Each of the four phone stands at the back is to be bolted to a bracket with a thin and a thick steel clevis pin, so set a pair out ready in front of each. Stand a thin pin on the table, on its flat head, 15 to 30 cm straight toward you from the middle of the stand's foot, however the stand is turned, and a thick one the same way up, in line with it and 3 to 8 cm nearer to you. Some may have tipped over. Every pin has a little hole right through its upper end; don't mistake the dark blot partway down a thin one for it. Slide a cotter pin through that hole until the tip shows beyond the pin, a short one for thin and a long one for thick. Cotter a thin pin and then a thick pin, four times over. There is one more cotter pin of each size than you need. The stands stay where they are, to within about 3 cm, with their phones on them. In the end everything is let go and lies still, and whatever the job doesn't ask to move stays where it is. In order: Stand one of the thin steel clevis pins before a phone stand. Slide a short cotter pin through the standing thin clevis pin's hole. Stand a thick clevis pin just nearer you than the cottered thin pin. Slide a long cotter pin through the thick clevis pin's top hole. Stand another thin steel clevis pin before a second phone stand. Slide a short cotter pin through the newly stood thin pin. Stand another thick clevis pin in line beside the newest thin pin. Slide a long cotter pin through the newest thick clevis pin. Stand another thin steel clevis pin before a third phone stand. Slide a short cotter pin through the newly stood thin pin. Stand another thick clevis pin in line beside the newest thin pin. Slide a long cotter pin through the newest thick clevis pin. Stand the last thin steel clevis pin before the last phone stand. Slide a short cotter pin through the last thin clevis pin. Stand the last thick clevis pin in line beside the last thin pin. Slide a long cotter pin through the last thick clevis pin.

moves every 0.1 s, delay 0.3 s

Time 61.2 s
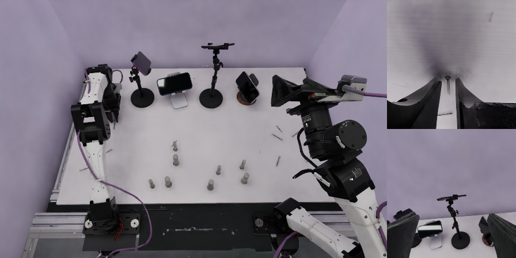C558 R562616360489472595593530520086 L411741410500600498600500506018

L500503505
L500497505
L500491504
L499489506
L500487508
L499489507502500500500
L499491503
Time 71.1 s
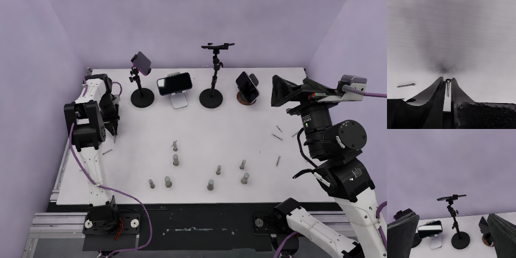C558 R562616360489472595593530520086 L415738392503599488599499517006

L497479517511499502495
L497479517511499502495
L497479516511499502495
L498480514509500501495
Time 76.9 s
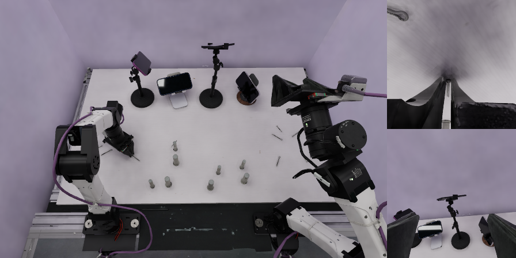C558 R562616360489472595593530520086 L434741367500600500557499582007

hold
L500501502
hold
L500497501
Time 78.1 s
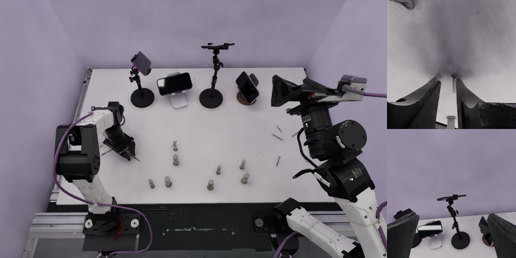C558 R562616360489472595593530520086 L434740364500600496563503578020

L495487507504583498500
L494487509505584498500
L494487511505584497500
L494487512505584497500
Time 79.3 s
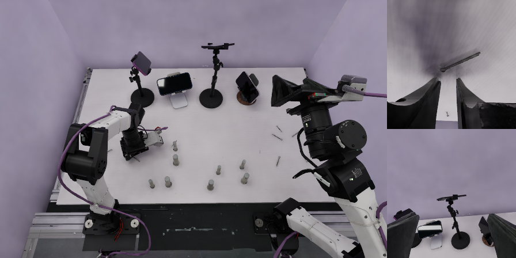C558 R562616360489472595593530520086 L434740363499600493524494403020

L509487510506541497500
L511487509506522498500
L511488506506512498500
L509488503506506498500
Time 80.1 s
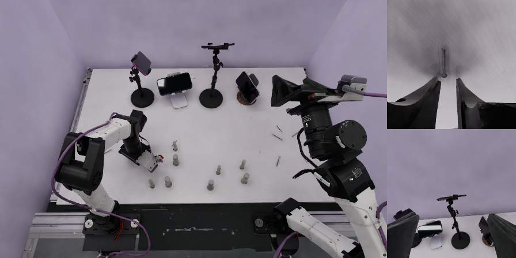C558 R562616360489472595593530520086 L437739363498600494444494417020

L501489506505499498500
L501489506505499498500
L500489505505499498500
L500490505504499498500
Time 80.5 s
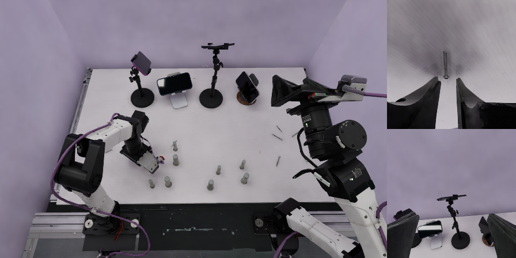C558 R562616360489472595593530520086 L438739362498600495443495418020

L501493504503500499500
L501497502
hold
hold
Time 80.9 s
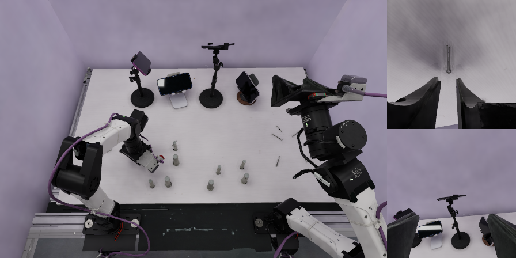C558 R562616360489472595593530520086 L438736363499600499443499418020

L499504501
L498508502
L498511502501501500500
L497513501
L495515499
L494515500
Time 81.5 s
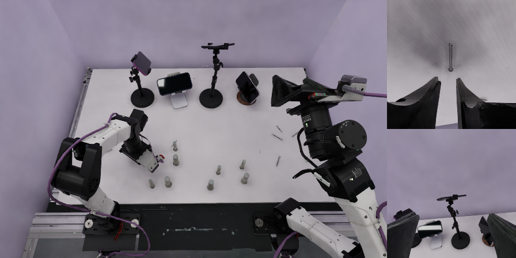C558 R562616360489472595593530520086 L439736364500600500443500418020

L494516500
L494514500
L496510500
L496507500
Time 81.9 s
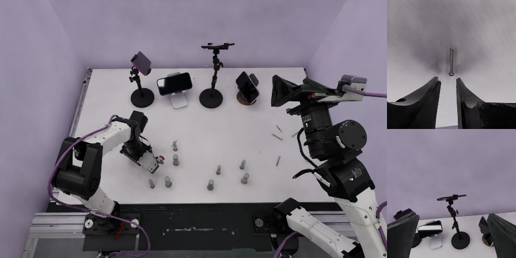C558 R562616360489472595593530520086 L438739364500600501443501418020

L496507499
L496506498
L496506498
L496506497
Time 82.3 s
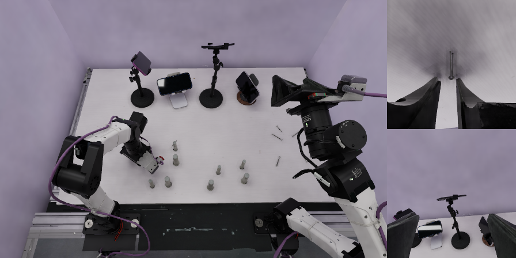C558 R562616360489472595593530520086 L438740364500600502443501418020

L498504498
L499503499
L499503499
L499503498
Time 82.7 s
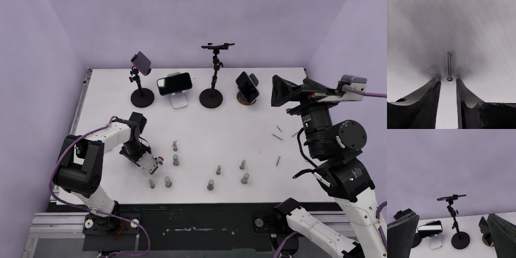C558 R562616360489472595593530520086 L437741364500600501442501418020

L499503498
L498503498
L498503498
L499503498
L499503498
L499503498
L499503498
L499503498499501500480
L499502498499501500480
L500503499499501500488
L501503500500500499495
L501503500500500499495
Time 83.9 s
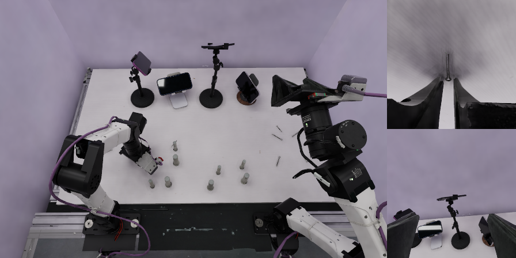C558 R562616360489472595593530520086 L437741364499600500442500419010

L501503500500500499495
L501492499500496499495
L502482499500492499495
L505474497500484499495
L508465496500477499495
L514462495501473499495
L518463491501471499495
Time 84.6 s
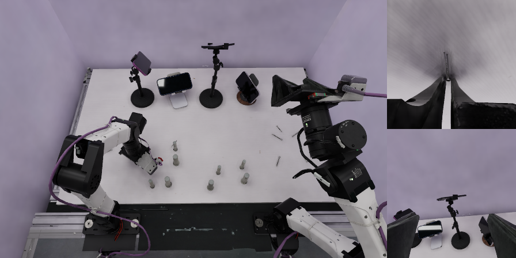C558 R562616360489472595593530520086 L437741363499600499443499418006

L521469485501470499495
L521473482500469499495
L522476483501468499495
L523477484502467498495
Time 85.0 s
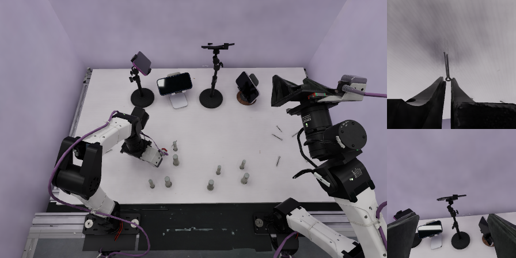C558 R562616360489472595593530520086 L439734362499600499462499407006

L524480485502467498495
L524481485502467498495
L525482486502467498495
L526484487503467498495
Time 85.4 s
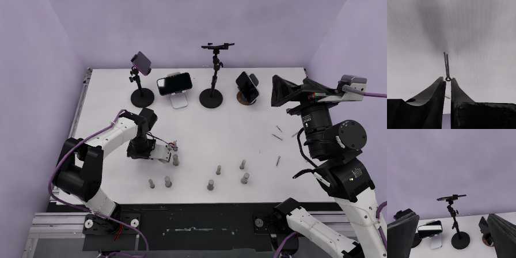C558 R562616360489472595593530520086 L444731357498600498488498401006

L527485486502467498495
L527487486502467498495
L528487486502467498495
L528488486502468498495
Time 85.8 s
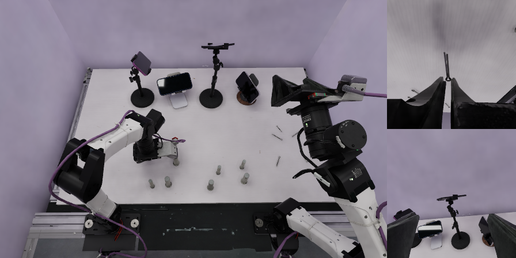C558 R562616360489472595593530520086 L450730353498600498515498401006

L530489485502468498495
L531489485502468498495
L531489488501469498495
L530489491501472498495
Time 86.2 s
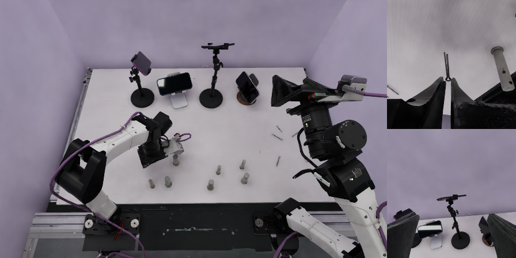C558 R562616360489472595593530520086 L456729348498600499541500409006

L527490495501476498495
L523490496501481498495
L520490499501486498495
L518489502501490497495
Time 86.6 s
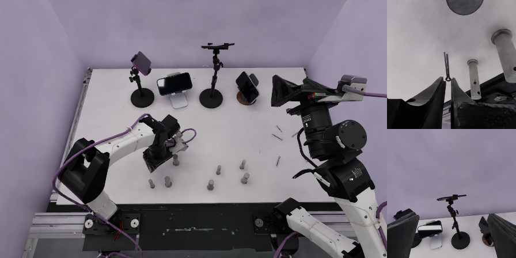C558 R562616360489472595593530520086 L463729345498600499562500421006

L518489505501492497495
L518489506501494497495
L518489506501495498495
L516490504501496498495
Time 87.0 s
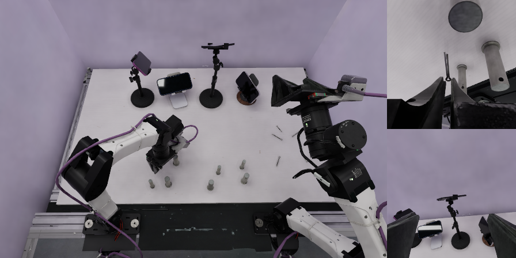C558 R562616360489472595593530520086 L466729344498600499571500430006

L514489502501497498495
L511489501501497498495
L510489501502498498495
L510489501502498497495
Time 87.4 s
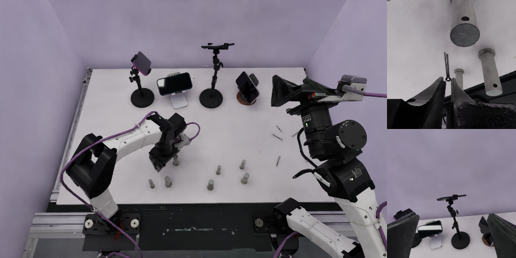C558 R562616360489472595593530520086 L468729346498600499573500432006

L510490501502498498495
L508491501501499498495
L506493500
L502496499
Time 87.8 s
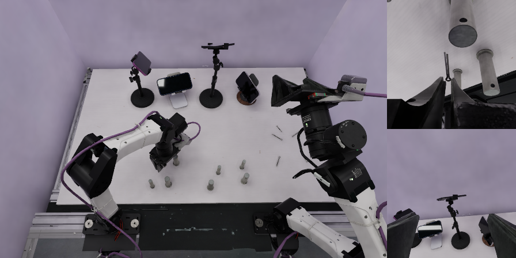C558 R562616360489472595593530520086 L469728346498600499574500433006

L500499499
hold
hold
hold
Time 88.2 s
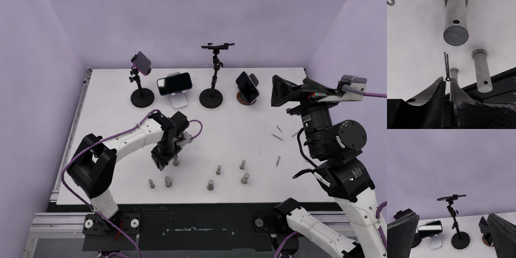C558 R562616360489472595593530520086 L471727346499600499575500434006

L503499500
L506499498
L508499498
L507500499
L504500501
L502501502
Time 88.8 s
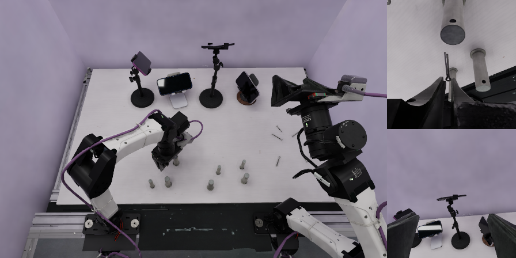C558 R562616360489472595593530520086 L472726345500600499574500433006

L501502502
L501503502
L501504502
L500504501
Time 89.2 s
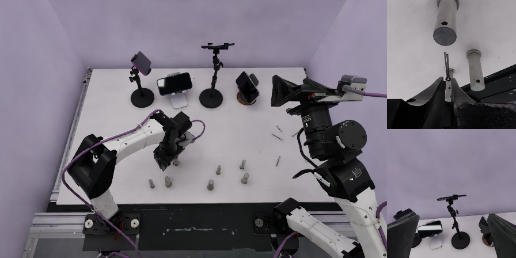C558 R562616360489472595593530520086 L474725346501600500574500433006

L500504501
L500503500
L500503500
L499503500
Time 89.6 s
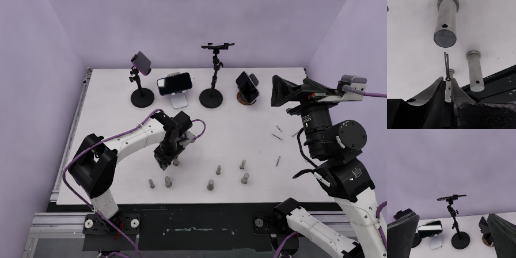C558 R562616360489472595593530520086 L474725346501600500574500433006

L499502500
hold
hold
hold
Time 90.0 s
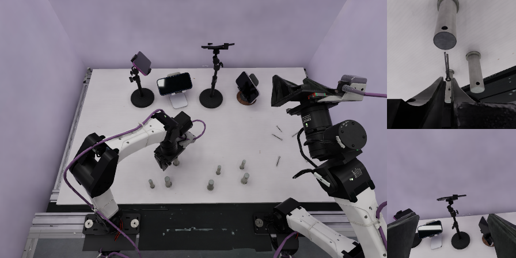C558 R562616360489472595593530520086 L474726346500600499575500433006

L500501501
L501501501
L501501502
L502501502
L502500503
L502499503
L502499503
L501499502
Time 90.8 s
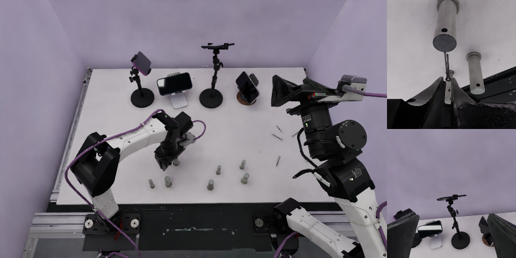C558 R562616360489472595593530520086 L474727346499600499575500433006

hold
hold
L501499501
L502499502
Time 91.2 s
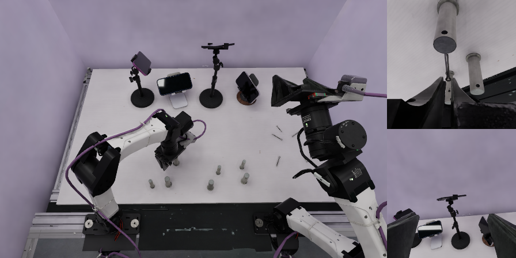C558 R562616360489472595593530520086 L474727346500600499575500433006

L502499502
L502500503
L501501502
L501501502
hold
L501500501
L501500501
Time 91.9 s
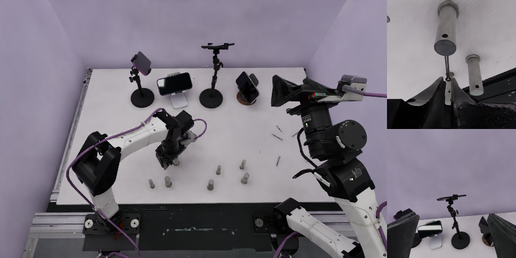C558 R562616360489472595593530520086 L475726347500600499575500433006

hold
hold
hold
hold
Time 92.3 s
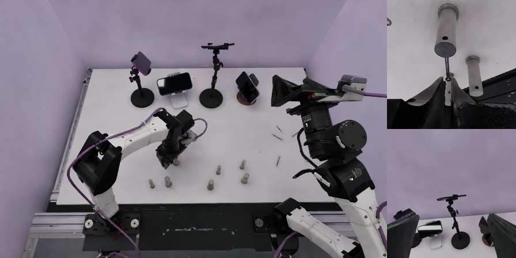C558 R562616360489472595593530520086 L475726348500600500575500433006

hold
L501500501
L501500502
L502500503
L502500503
L503500503
L503500503
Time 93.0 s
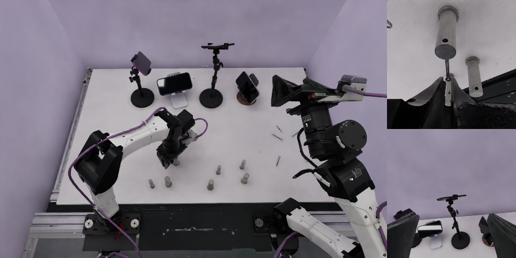C558 R562616360489472595593530520086 L476726348500600499575500433006

L502500502
hold
hold
hold
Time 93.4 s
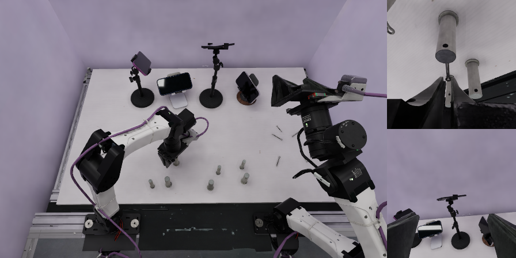C558 R562616360489472595593530520086 L477727349500600499575500433006

L501499502
L502500503
L503500504
L503500504
L503500504
L503500504
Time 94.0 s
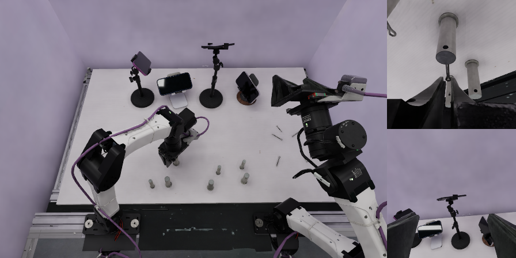C558 R562616360489472595593530520086 L477726350500600499575500433006

L503500503
L502500503
L502500503
L503500504
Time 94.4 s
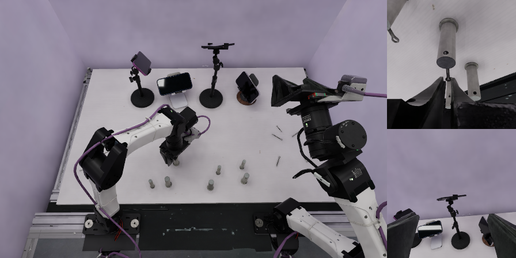C558 R562616360489472595593530520086 L478726351500600500575500433006

L503500504
L503501504
L502501502
hold
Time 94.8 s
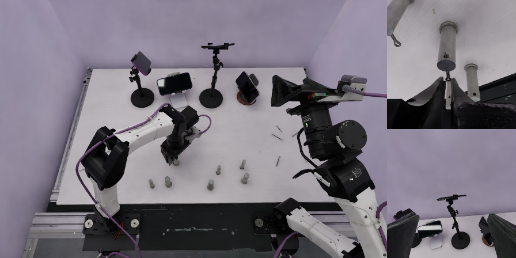C558 R562616360489472595593530520086 L479726352500600499575500433006

hold
hold
hold
L500500501500500500530
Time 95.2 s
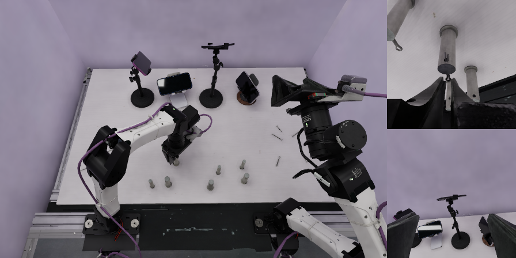C558 R562616360489472595593530520086 L480726353500600499575500433006

L500500501501500500530
L500500501501500500526
hold
hold
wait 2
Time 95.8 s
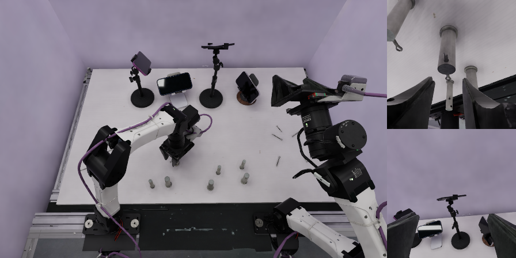C558 R562616360489472595593530520086 L480726353500600499575500433035

L499490498500502499500
L498480497500504499500
L489476487500510499500
L481473479501516499500
L473478470501522499500
L468486463500525501500
L468496464499525502500
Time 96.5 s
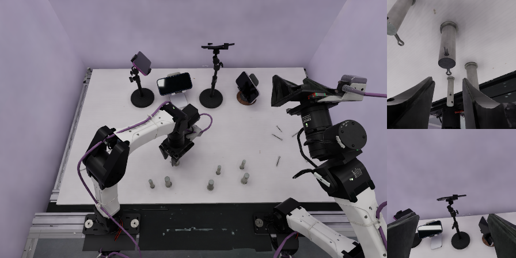C558 R562616360489472595593530520086 L479724352500600500573500431035

L471501468498523502500
L475502475499520502500
L479502480499517502500
L483502483499514501500
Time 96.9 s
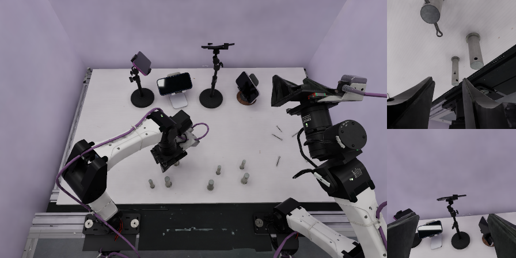C558 R562616360489472595593530520086 L472718343502600501557500418035

L485502485499511502500
L486502486499509502500
L487502487499508502500
L487503487499508502500
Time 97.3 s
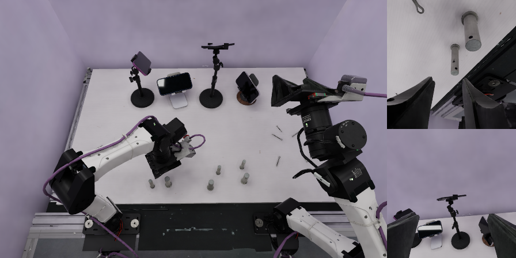C558 R562616360489472595593530520086 L467718337502600501545500411035

L486503487498507502500
L487503488498507502500
L489502490498506502500
L491502492499505502500
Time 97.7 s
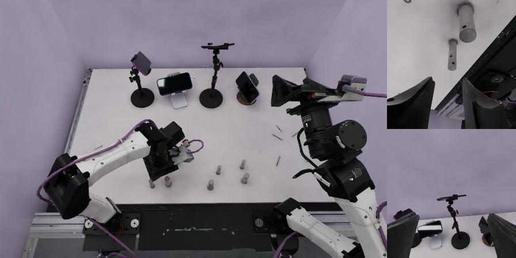C558 R562616360489472595593530520086 L465718335502600502540501408035

L492503493499504502500
L493503494499503502500
L493503495498502502500
L493503495498502502500
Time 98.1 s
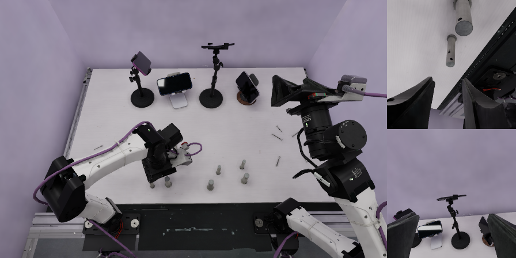C558 R562616360489472595593530520086 L464718333502600502537501407035

L494502495
L496501496
L498500498
hold
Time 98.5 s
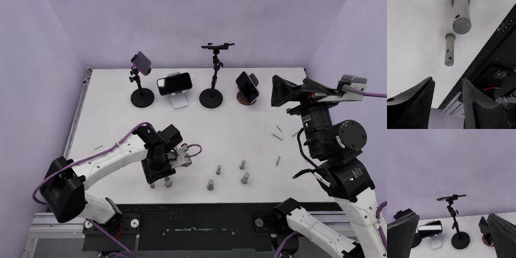C558 R562616360489472595593530520086 L463718332501600501535500406035

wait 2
L500510501500505500500
L501517501500510500500
L501518502501510499500
L506517505502511498500
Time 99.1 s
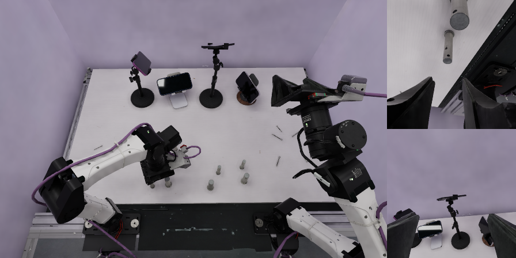C558 R562616360489472595593530520086 L462719332500600500534500406035

L508516508503510497500
L509515508503510497500
L508514507502509497500
L508510507502506498500
